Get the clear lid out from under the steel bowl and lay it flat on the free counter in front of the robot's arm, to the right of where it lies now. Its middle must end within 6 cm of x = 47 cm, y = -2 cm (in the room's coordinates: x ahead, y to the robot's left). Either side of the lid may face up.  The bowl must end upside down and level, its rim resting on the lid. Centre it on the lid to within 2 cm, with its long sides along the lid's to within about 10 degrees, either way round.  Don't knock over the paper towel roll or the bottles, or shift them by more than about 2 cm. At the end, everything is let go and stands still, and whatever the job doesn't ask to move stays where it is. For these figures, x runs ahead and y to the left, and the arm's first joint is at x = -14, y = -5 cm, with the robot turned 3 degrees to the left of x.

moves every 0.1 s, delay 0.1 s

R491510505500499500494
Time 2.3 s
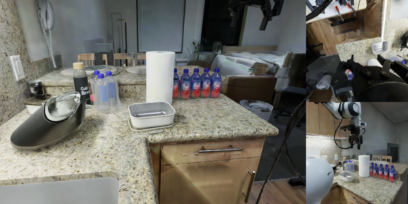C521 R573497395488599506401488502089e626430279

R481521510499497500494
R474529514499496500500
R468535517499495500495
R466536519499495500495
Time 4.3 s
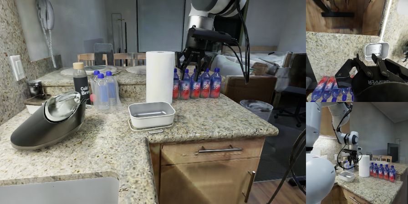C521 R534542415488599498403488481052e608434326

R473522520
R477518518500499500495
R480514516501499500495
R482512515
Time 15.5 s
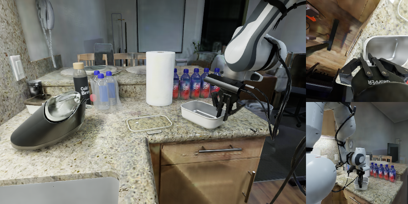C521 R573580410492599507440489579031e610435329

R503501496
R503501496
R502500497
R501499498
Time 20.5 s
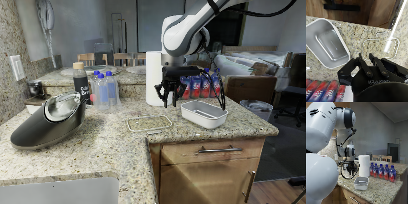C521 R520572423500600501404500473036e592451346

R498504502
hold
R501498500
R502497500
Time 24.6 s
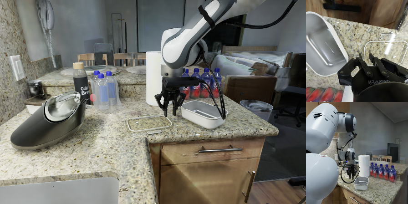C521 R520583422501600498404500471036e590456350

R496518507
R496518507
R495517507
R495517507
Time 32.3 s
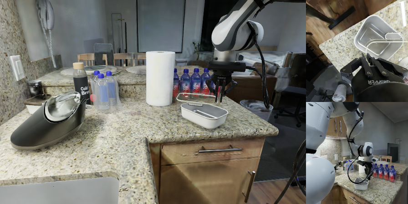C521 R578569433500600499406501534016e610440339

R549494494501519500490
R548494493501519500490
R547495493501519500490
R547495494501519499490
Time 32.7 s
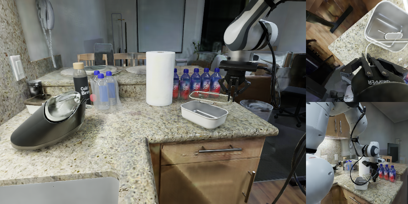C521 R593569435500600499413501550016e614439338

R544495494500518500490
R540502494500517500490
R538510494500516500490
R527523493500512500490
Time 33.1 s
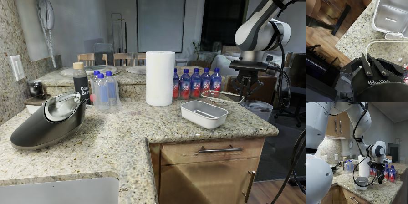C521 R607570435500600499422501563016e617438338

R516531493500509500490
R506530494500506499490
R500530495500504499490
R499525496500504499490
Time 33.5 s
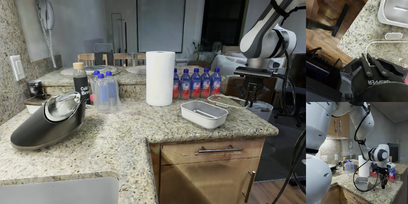C521 R613577435500600499426501568016e618440341

R498521496500503500490
R497518496
R497512496
R496510496
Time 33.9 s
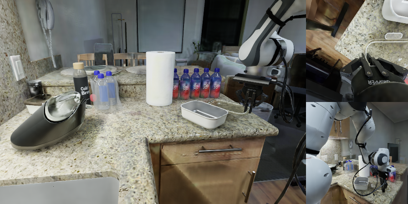C521 R614583435500600499427501568016e617443345

R496509497
R496509497
R497510497
R497510497
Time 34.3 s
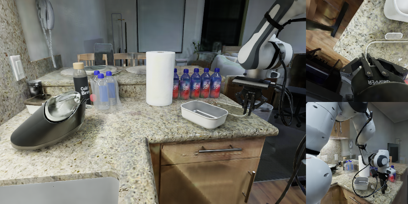C521 R613587434500600499427501569016e617444347

R497507497500502500518
R497504497500502500518
R497502498500502500518
R497501497500502500509
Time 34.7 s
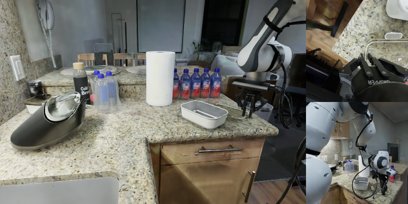C521 R614589434500600499427501569029e617445348

R497501497
R497501497
R498501497
R499501497
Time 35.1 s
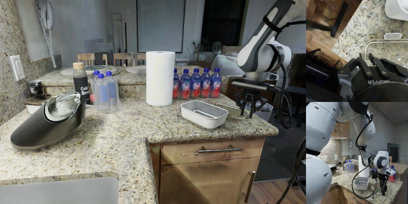C521 R613589434500600499428501569034e616445348

R500500497
R501500498
hold
hold
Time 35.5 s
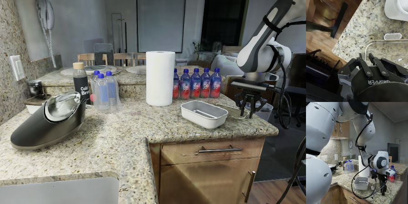C521 R613589434500600499429501570034e616444348

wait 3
R499484500
R498469500
R488451501
R479438500
R467436500501499497500
R459439501502498494500
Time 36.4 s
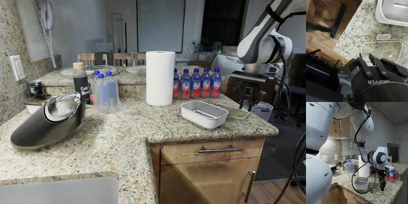C521 R609578436499600501429499570034e616441342

R451456501507498488500
R446471502510498483500
R441486503514499479500
R439495505517499476500
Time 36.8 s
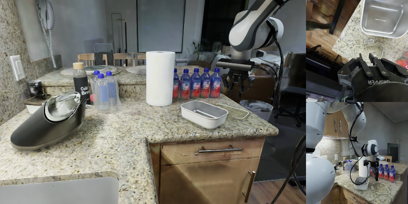C521 R594565437510599509428501569034e613437334

R440498509519499475500
R441499514520499474500
R442500519521500473505
R442500523522500473505
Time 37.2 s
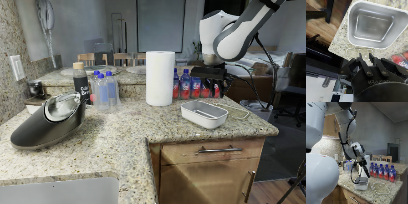C521 R573564435532591527427506568034e603439333

R440500525522500472500
R438500526523500472500
R436499527523500472500
R434499527524499472500
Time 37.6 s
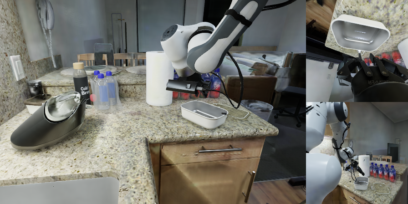C521 R555564437553572544428511568039e587447336

R453499525518500479500
R471499522512500486500
R489497520507501492500
R500492519505501495500
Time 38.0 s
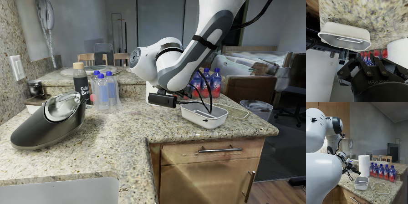C521 R541566439564555554429514569039e572460337

R502490516504501496500
R501491511503500496500
R499495506502500497500
R498499502
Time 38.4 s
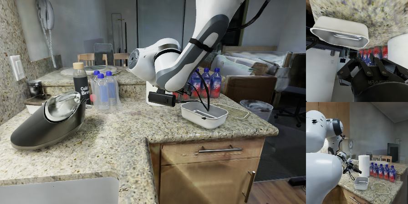C521 R542563443566551555431513571039e571462338

R498501500
hold
hold
hold
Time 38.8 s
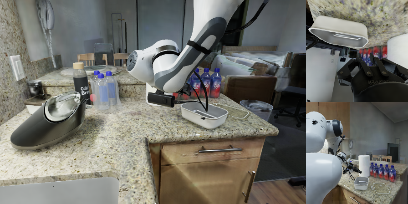C521 R541564444566550556431513571039e570463338

hold
hold
hold
hold
hold
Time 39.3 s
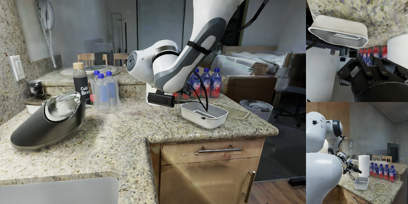C521 R541563444567550556431514571039e570464338

R503514502
R505529505
R505529505
R504532506
R501531507
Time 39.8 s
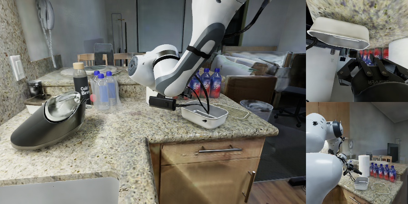C521 R543568444567549555431516570039e569466339

R500531507501500503500
R499532507501500504500
R499525507502500504462
R499517507502500504462
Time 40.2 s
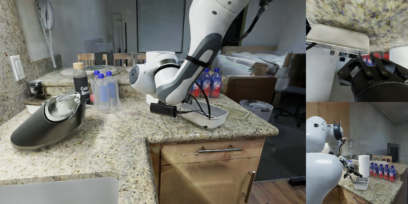C521 R544575444568549555430517570037e567469340

R498510506502500504465
R497507505502501504475
R498506505502501504486
R498507504501501504495
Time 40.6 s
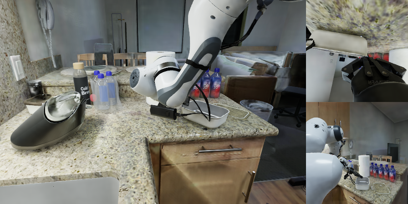C521 R543577445567549556430517570006e566471341

R499507503501501503495
R498507502501500503495
R498507500
R498507499
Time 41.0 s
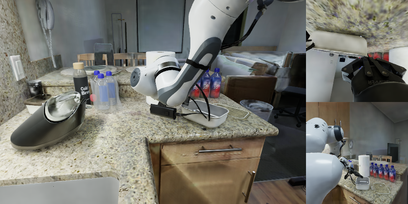C521 R543577446567549556430514570006e567471341

R499507498
R499507498
R499494498
R499482498
R499469498
R500457497
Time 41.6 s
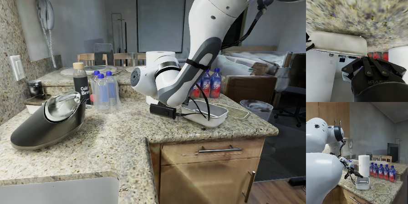C521 R543576447566549557430513570006e567470341

R502460496
R505468494
R508478492497500497495
R510485490496500496495
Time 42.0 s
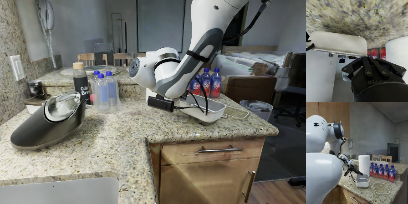C521 R541570448564550558430509570006e568467340

R510487490496500496495
R510487490496500496495
R508487491497500497495
R506489493497500498495
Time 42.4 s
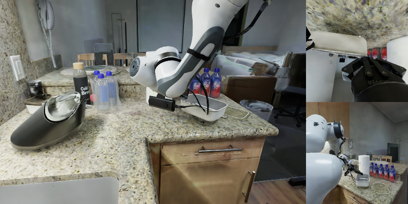C521 R542568447565550557430512570006e569466340

R503493495
R502498497
R501502499
R500504500
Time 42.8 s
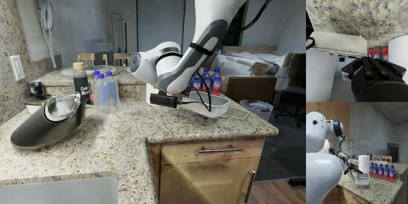C521 R543565446566550556430514570006e570463339

R499504501
R498503501
R498503501
R498502502
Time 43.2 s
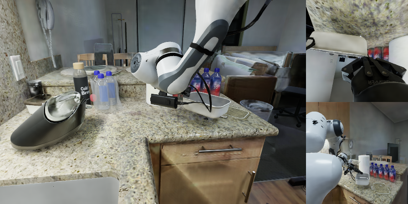C521 R544566445566550556430514570006e571463339

R498502502
R498502502
R498502503
R510500502493495491495
R521498502486489483495
R532496501480484475495
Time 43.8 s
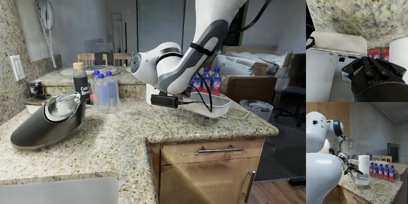C521 R544566445566550555429519568006e571463339

R540493500477481471495
R543489499476480470495
R544485497475479469495
R544483496475479469495
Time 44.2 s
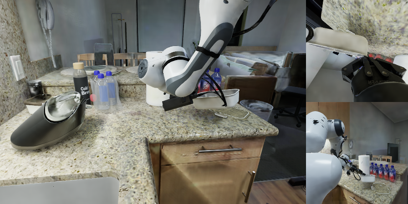C521 R554567446570546554429552547005e572463340

R544482495475478470495
R543483494475478470495
R543484494474478470495
R541486494473479470495
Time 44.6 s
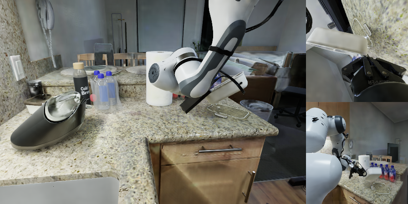C521 R566565446572540556443581516005e576459340

R540488494473479470495
R539490495473480471495
R538492496473480471495
R537494496472480471495
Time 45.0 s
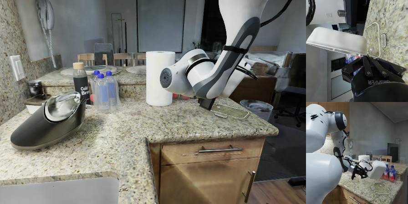C521 R576564445574535558467593487005e579455340

R536495497472480471495
R535496497472481472495
R534497497472482472495
R533498497472482472495
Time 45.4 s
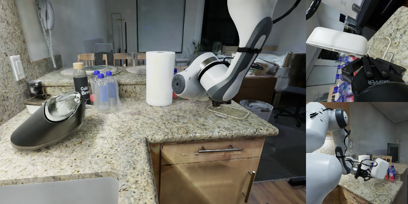C521 R588565444574529561504588453005e583453340

R532499497472483471495
R532500497472483471495
R531500497472483471495
R531500497472483472495
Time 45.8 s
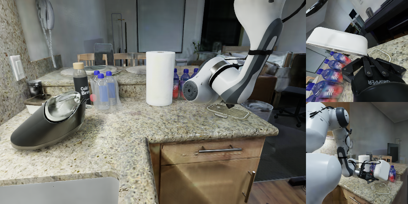C521 R598566443574525563536564432005e584452341

R531500497472483472495
R531500497472484472495
R531500497471484472495
R531500497471484472495
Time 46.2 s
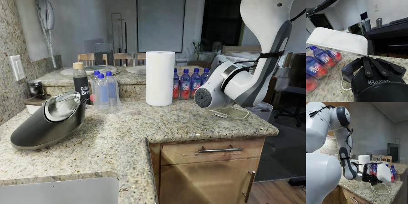C521 R607568443572522565558532425005e586452342

R530500497471484472495
R521498497480488482495
R511496497489492491495
R503494497495494498495
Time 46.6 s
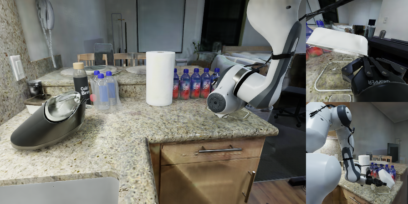C521 R616570443570521568571490430005e588452344

R498493498498495500495
R498493498499496502495
R499494498499497502495
R500494498500498502495
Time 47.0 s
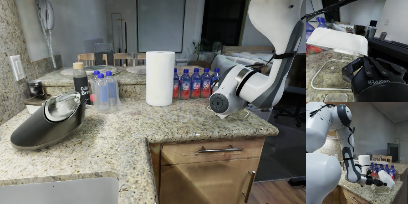C521 R617570443569521569572486432005e589451343

R501495498
R500497498
hold
hold
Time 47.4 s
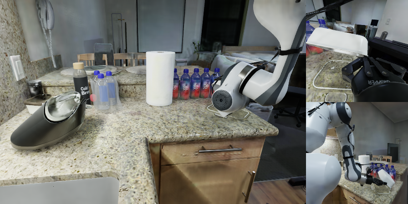C521 R617568442568523570573487433005e590449342

R499502501
R499502501
R499502502
R499502502
R500502502
R500502501
R500502501
R500502501
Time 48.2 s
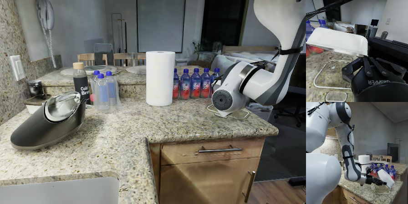C521 R617568442568523570573487433005e590449341

R500502502
R500501502
R499500502
R499499502
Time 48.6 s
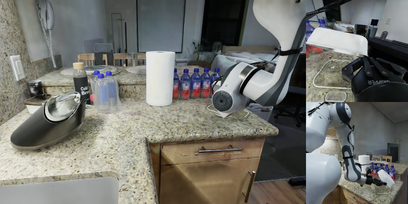C521 R617569442568523570573487433005e590449342

R499499502
hold
hold
hold
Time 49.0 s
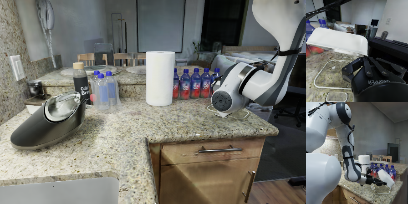C521 R616569442568522570573488433005e590450342

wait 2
R501503497499499499495
R500506495499498499495
R500509492498497498495
R499511491498496498495
R499512489498496498495
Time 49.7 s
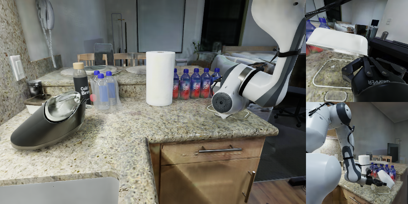C521 R616570442567522571574486434005e589450342

R499512488498496498495
R499508490499497499495
R499505492
R499501495500498500522
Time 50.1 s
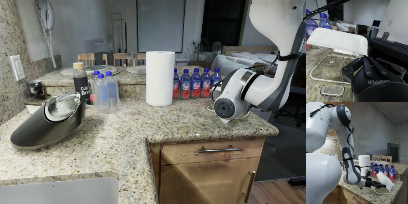C521 R616574440566522572575483436005e587452343

R499500496500498500522
R500499496500498500521
R500501495499499500518
R500501494499499501508
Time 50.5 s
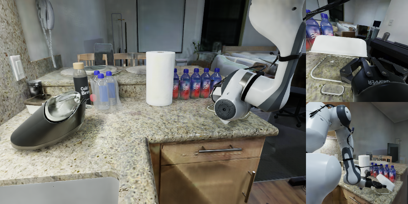C521 R616574440565521573576483437023e587452343

R500500495
R499499496
R499498498
R500497499
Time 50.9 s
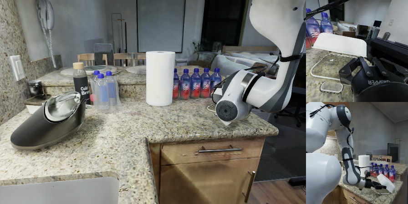C521 R616574439564522573577483438027e587452343

R500498500
hold
hold
R498501502501502502520
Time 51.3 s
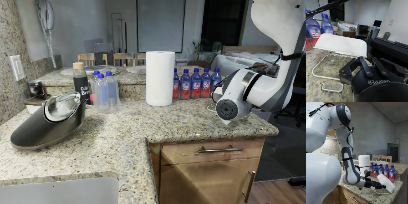C521 R616573439564522573577484438027e588451342

R494502504503504505520
R491502506505506508536
R489502507507507510526
R489504506506508510530
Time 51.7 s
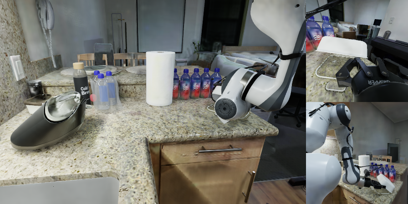C521 R614573439564523573577489437054e588451342

R489506504505508509521
R489511498501506508511
R489515494498505507500
R489518490496504507500
